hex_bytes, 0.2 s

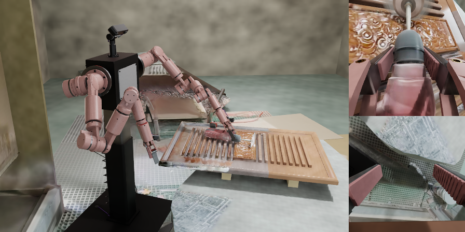R -90 711 1350, 28 95 -8, 32 -18 -93, 81. L 363 806 1816, 46 72 -53, -42 -35 -84, 45. Camera 1754, 0 34 94, 100 0 0

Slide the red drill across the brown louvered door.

80080080080080080000082980C7CA7F284E81CFFF
